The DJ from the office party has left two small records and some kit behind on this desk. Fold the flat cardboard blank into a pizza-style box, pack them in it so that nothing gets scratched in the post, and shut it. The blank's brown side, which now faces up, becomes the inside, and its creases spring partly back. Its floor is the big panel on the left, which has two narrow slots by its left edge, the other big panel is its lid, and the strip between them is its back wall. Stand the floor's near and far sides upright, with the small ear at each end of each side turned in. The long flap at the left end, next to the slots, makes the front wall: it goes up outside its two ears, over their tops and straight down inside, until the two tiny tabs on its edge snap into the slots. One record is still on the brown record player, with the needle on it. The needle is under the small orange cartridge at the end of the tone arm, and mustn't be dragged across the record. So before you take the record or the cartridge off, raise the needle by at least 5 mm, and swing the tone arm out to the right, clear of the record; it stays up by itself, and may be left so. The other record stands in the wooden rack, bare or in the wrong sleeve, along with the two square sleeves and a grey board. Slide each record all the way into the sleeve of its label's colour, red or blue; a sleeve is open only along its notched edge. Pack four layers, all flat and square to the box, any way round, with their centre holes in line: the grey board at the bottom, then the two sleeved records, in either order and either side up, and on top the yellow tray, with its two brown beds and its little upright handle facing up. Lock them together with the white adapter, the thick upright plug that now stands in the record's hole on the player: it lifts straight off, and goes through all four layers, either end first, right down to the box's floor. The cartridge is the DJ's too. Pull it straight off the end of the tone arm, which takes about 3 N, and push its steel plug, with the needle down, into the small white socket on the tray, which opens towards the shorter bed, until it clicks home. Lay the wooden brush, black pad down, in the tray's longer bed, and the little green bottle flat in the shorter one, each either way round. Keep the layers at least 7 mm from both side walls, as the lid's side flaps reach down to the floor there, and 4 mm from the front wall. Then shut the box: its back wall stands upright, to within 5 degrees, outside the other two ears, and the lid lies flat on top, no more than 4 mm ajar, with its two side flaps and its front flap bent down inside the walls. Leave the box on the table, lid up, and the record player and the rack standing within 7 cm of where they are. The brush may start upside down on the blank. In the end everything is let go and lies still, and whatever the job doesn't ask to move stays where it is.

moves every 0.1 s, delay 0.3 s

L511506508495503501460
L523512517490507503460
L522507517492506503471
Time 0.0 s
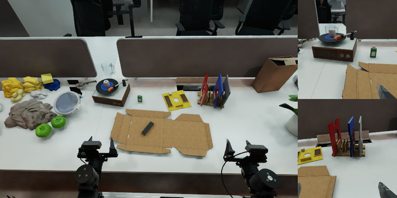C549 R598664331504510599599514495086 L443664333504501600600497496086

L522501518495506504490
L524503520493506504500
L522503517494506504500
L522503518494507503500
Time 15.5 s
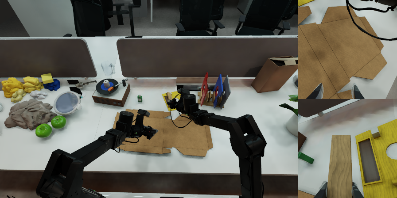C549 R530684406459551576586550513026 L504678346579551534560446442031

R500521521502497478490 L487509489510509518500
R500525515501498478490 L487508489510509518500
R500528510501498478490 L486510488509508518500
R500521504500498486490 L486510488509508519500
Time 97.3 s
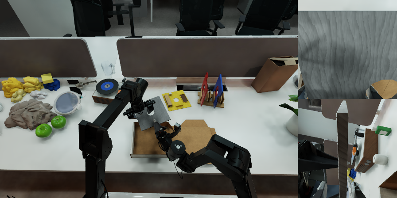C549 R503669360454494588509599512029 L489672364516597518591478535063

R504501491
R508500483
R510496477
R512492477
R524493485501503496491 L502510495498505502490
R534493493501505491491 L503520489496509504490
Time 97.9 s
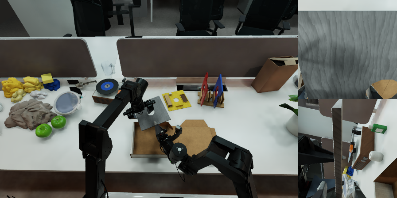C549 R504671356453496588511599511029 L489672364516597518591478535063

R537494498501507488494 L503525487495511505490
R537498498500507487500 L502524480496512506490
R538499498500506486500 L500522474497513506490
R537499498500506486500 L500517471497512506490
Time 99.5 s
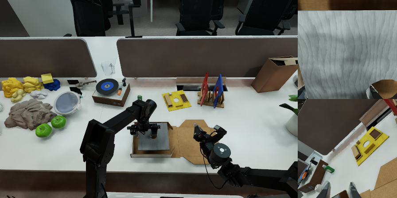C549 R557668353479515597565576502021 L490692345505600502600495504062

R524505525502504486500
R525505526502505486500
R524505525502505487500
R524505525502504487500
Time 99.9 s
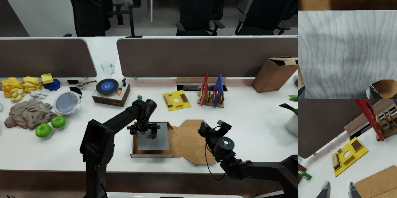C549 R568672361488519597577564497021 L489691345504600502600496504062

R525506526501504486500
R524505525501504487500
R524506525502505487500
R525506526502505486500
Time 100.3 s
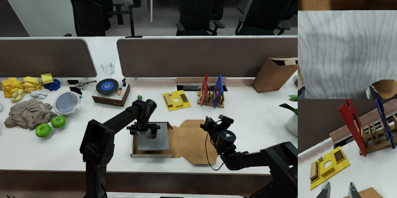C549 R579676371497520598586550492021 L489691345504600502600496504062

R524505525502505486500
R524504526501505486500
R524505526501505487500
R523505523501504488500
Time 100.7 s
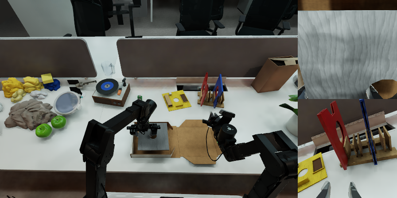C549 R589679381507520598593534486021 L489691345504600502600496504062

R514504515501503492500
R509501514501502493500
R507500515502502493500
R509500514501503494500
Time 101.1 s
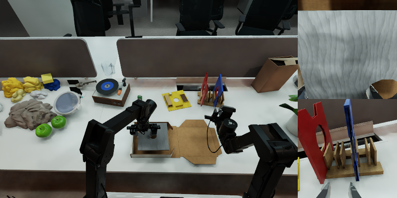C549 R598681389515518597596519481021 L489691345504600502600496504062

R508500511501503495500
R507500509501503496500
R506502508500503496500
R506500507501503497500
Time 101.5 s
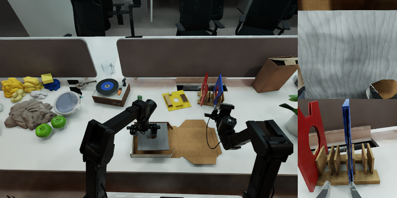C549 R600682395518516597597512480021 L489691345504600502600496504062

R506500507501502497500
R506501506500502497500
R505499506501502498500
R503500503
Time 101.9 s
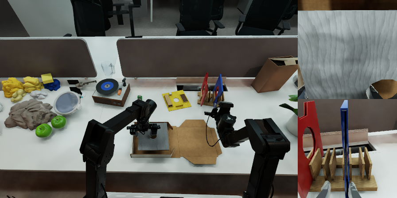C549 R602682398521515597597507478021 L489691345504600502600496504062

R502501501
R502499500
R502498500
R502498500
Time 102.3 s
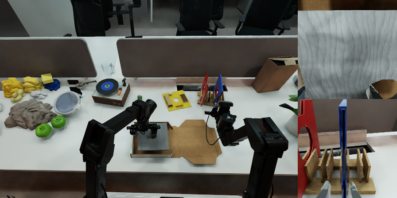C549 R603683399522515597597505477021 L489691345504600502600496504062

R502498500
R501498500
hold
hold
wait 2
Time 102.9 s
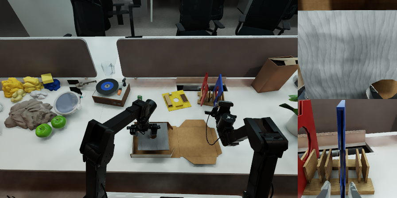C549 R604683399523514596597505476021 L489691345504600502600496504062

R503501514 L500515500
R506502528 L501530501499501499490
R505505523 L501527501
R503507516 L502521502
R502505516 L502517502
R502504514 L502517501
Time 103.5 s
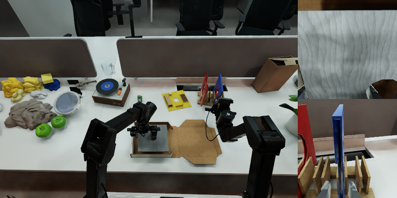C549 R606682406524512596597505475021 L489697345504600501600496503062

R501504509 L501513500
R499504504 L501507500500500499514
R499503501 L501504499500500499507
R499503500 L501503499499500499505
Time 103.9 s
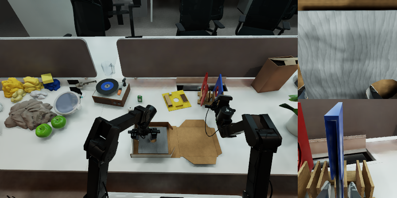C549 R607683411524513596597505475021 L489703345504600501600496502062

R499502500 L501502499
R499503500 L500502499
R499502500 L500503499
R500502500499500500479 L500490499
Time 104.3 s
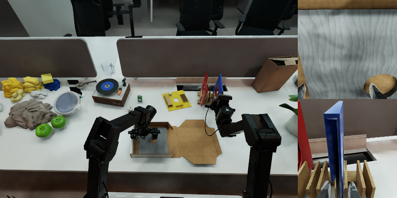C549 R607683412524513596597505475021 L490703345505600501600495502069

R500501500499500500479 L500477499
R499500497499500500491 L499465499
R499500495 L499459498
R499500495 L499469497
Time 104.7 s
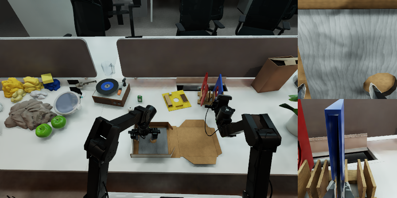C549 R607684412523514596597505476006 L490702345505600501600495503069

R498500494 L499484497
R497500492 L498496497
R496500485 L499498498
R495500480 L500498499
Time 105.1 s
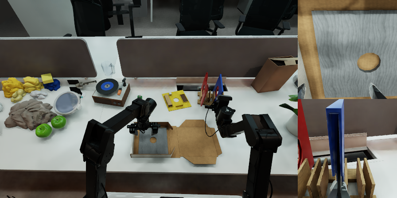C549 R607684410523514596597505476002 L490690346506600501600494502069

R495500480 L500498499
R497499488
R498499491
R498499490
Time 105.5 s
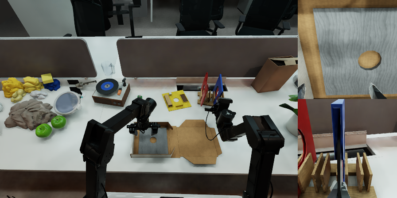C549 R605684405523515596597505477003 L489690345505600501600495502069

R498499490
R498499491
R498499491
R498499491
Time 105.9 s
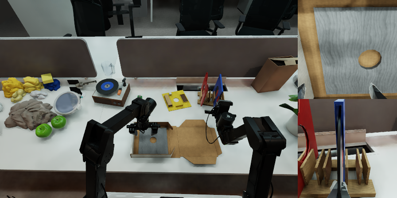C549 R604684401523515596597505477003 L489689345505600501600495502069

R498499491
R499499494
R500499497
hold
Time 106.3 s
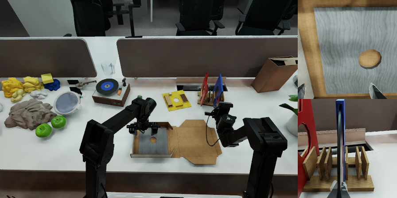C549 R603684398523515596597505477003 L489689345505600501600495502069

hold
hold
hold
hold
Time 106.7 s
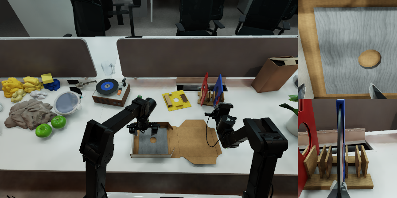C549 R603684397523515596597505477003 L489689345505600501600495502069

hold
R497499485 L505489507503498494460
R493500471 L510477515507497488460
R493500473 L510477516507497488466
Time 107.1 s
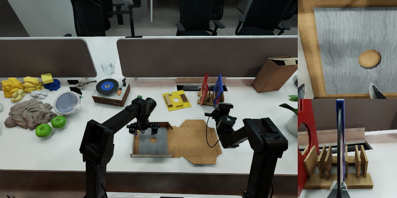C549 R603684397523515596597505476003 L489689345505600501600495502069

R493499473 L511477517507498487485
R493499468 L512476517507498485494
R494497474 L511478515506498487500
R494494474 L512476517507498486500
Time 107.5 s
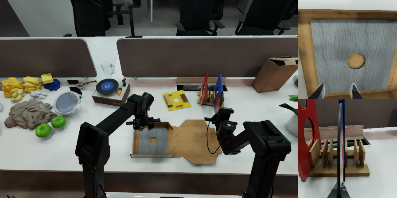C549 R601685388523516596597504476003 L492682349517598507598483505025

R493494469 L513475518507498485500
R494495474 L512477516507498486500
R496481483 L513473519508497485500
R497469487 L515470521509497482500
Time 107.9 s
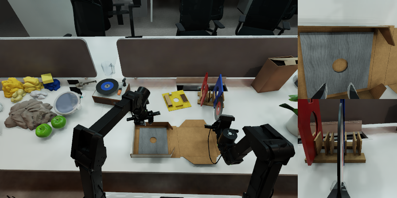C549 R599686376523517596597504476003 L496675355532593515594466506022

R483477493501498495498 L516468523509497482500
R469495498499497490498 L515470522509498483500
R461503501498496486498 L515475519508498485500
R462499502500497486498 L517484518508498485500
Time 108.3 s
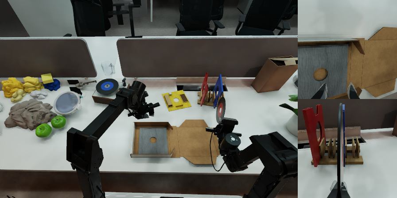C549 R596677369523513596597504476003 L501666361549584525586449505022

R463496503502497486498 L520491519508498485500
R463497503502497486498 L521496519507498485500
R463497502501497486498 L514496514506499490500
R463496502501497486498 L508498508503499495500
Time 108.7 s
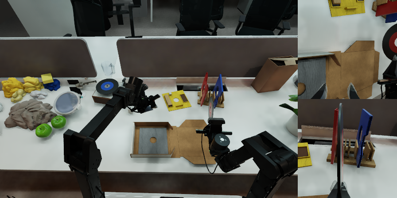C549 R582677369520512597598489482003 L506659367562571533575434503022

R462497502501497485498 L504500504
R462499502501497485498 L502501502
R462499502501496485498 L502501503
R463498503501496486498 L502501503
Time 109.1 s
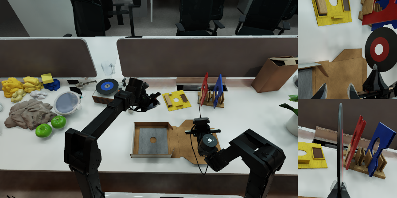C549 R567676370516508598595473486003 L510658371567563538568427502022

R462498503501497486498 L502501502
R461499502500497485498
R464501502500497486498
R477501501500498490498
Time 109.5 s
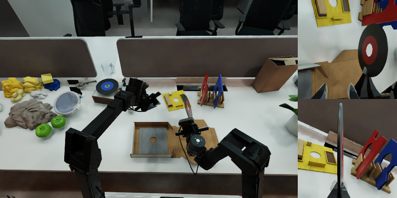C549 R553675372512504599590456491003 L510658372568563539568426502022

R482501501500498492498
R483500502500498493498
R480501502500498493498
R483502501499498493498
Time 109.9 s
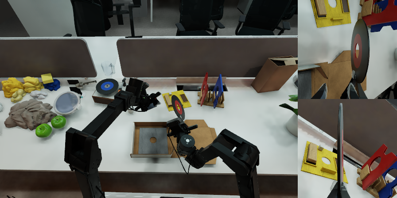C549 R541674372509502600583444494003 L510658372568562539567426501022

R487502501499499494498
R490501501500499496498
R491501501500499496498
R491501501500499497498
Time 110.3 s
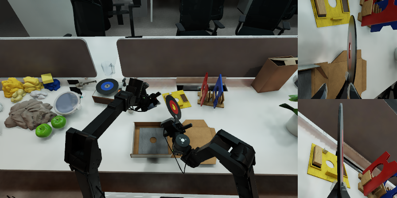C549 R535674373507502600578438496003 L510658372568562539567426501022

R490501501500499497498
R491501501500499497498
R494501501
R497501501
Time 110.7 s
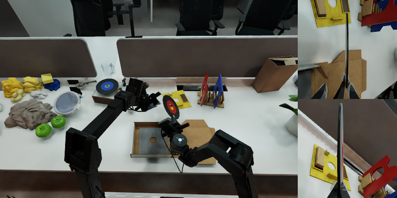C549 R532674373506502600576435496002 L510658372568562539567426501022

R498501501
R499501500
R499501500
hold
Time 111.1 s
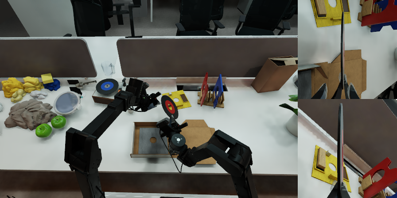C549 R530674373506502600574433497002 L510658372568562539567426501022

hold
hold
hold
hold
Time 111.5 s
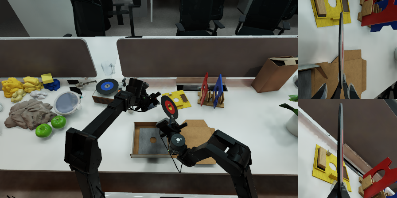C549 R530674373506502600574433497002 L510658372568562539567426501022

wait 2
L507507504501500500500
L515515508502499500500
L517518509
L514515510
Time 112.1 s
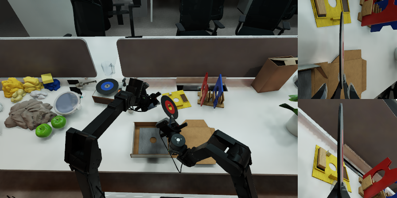C549 R530674373506502600574433497002 L511658372568562539567426501022

L508508508
L504504507
L501499505
L500498503
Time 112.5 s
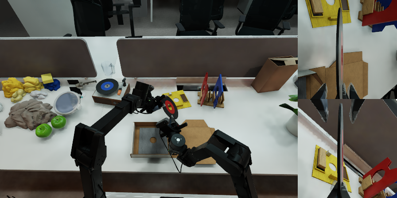C549 R530674373506502600574433497002 L517665374568562539567426501022

L499498503501499500477
L499497503501499500477
L499497502501499500490
L499498502
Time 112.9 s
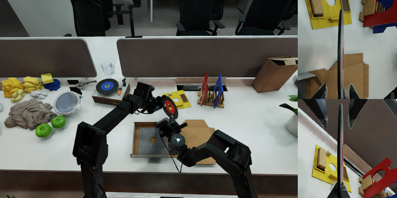C549 R530674373506502600574433497002 L518666375568562539567426501016

L498499502
L498499502
R500499500500500500518 L499499502
R500499500500500500518
R500500500500500500513
L502498499
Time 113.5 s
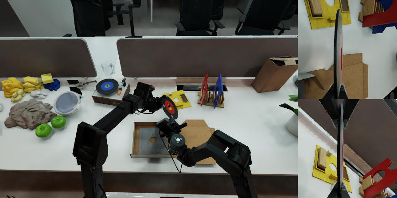C549 R530674373505502600574433497004 L518666375568562539567426501003

L502498499
L501498499
L501498499
R500501492
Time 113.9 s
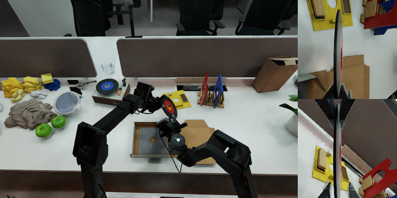C549 R530674373505502600574433497018 L517666375567562541568426501003

R500501484
R500500479 L492490492500499492498
R501498479 L484481484501498485498
R517493487500502505507 L482477483501498483498
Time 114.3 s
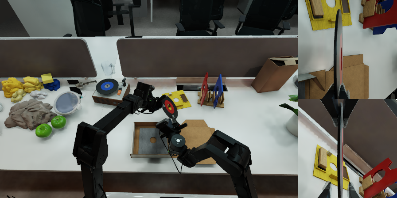C549 R530675371505502600574433498018 L518666375568562540567426501003

R531489496500504510507 L486479487502498485498
R539486502499505513505 L489483487501499486498
R527492501499503510500 L492490490500499490498
R524497506499502509500 L491492489500500490498
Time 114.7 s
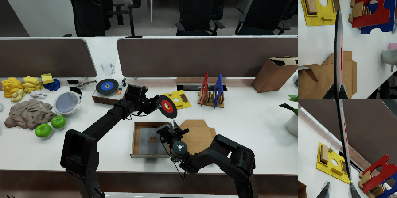C549 R532673365506502600576435497023 L512660370575550543555416502003

R528501513498502510500 L486496487500499489498
R536499517498504512500 L484496484500498487498
R524500512499502509500 L490495489501499491498
R519504515499501509500 L491500490501499491498
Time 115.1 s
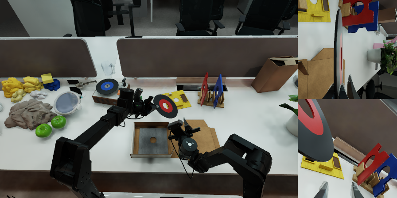C549 R544670366511504599584446493025 L509656366581539544543410502003

R522506521498502511500 L488506488501499489498
R528507526498503512500 L485511486500499487498
R519507518498502509500 L490505491501499490498
R517508519498501509500 L491505492502499490498
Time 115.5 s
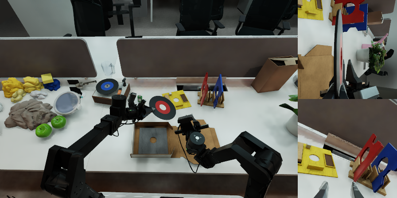C549 R555670372514506599590458490025 L505655361584528546531405503003

R521509523498502510500 L490509490502499489498
R527510528498504512500 L488514489501499488498
R518509519498502509500 L492510493501499491498
R517509519498501509500 L491510493501499490498
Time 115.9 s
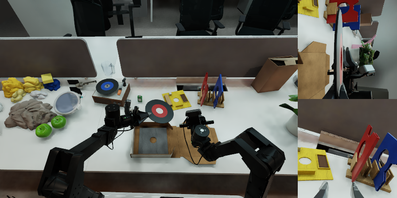C549 R563672380517510598595470487025 L500659357587516547517402503003

R520509523498502510500 L489512491501499489498
R525509527498504512500 L488515489500498488498
R518509519498503509500 L491509492501499490498
R512509517498501508500 L496502496501499495498
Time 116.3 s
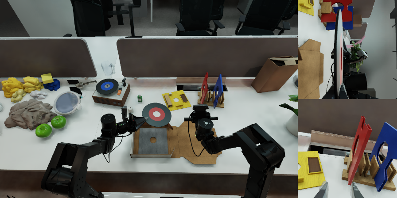C549 R572674388519513597597483483025 L497663354587505549504400502003

R509508517498501507500 L498499499
R510507517498501506500
R508507513498501505500 L499503500
R506506511499501504500 L499503499
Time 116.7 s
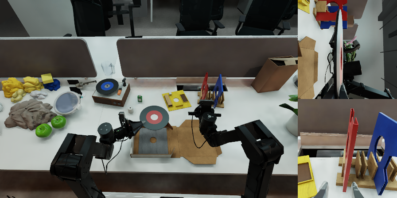C549 R579676396522517596598494479025 L494666351587496549495400501003

R505505509499501503500 L499503499
R505505508499501503500 L499502500
R504505507
R504505507498500502500
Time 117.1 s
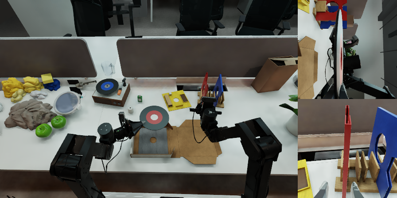C549 R581677401522519596597501477025 L494666351587496549495400502003

R504504507498500502500
R504504505
R502505502
R501504501
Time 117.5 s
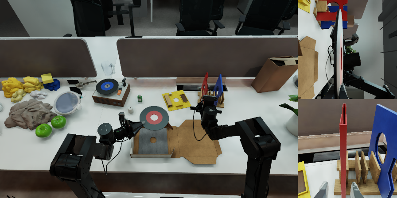C549 R583678403522520595597504476025 L494666351587496550495400502003

R500503501
R500503501
R501503500
R501502500
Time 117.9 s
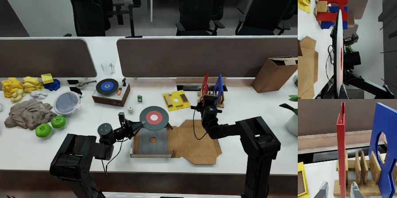C549 R583679404522521595597505476025 L494666351587496550495400502003

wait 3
R503502515
R507504529501501500500
R506504524
R504504516
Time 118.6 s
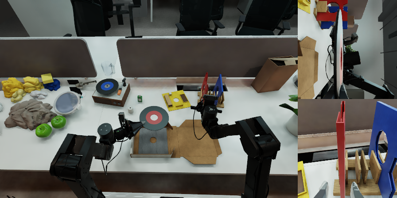C549 R583679405522521595597505476025 L494666351587496550495400502003

R502502516
R502501514
R502502509
R500500504
